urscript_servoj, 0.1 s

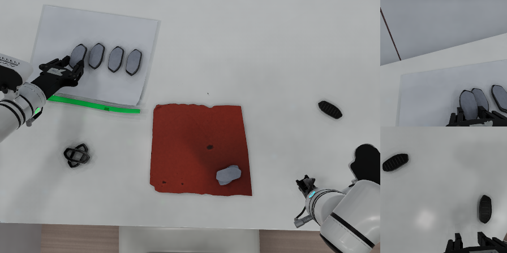R joints 30 62 -153 -103 63 53 111, 212 -323 50, 1 0 -100, -86 -52 -1, 31. L joints -47 -86 -13 -65 9 17 74, 494 204 46, 65 -20 -74, -30 -96 0, 29. Camera 282 -191 843, 9 14 -99, 3 -99 -14
servoj([0.5150, 1.0813, -2.6658, -1.8003, 1.1046, 0.9228, 1.9404]) # right
rq_move(129) # right
servoj([-0.8236, -1.5032, -0.2185, -1.1286, 0.1549, 0.2910, 1.2890]) # left
rq_move(135) # left

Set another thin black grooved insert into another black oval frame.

servoj([0.4982, 1.0637, -2.6662, -1.7971, 1.1147, 0.9042, 1.9207]) # right
rq_move(123) # right
servoj([-0.8398, -1.5604, -0.2179, -1.0586, 0.1112, 0.3234, 1.2780]) # left
rq_move(178) # left
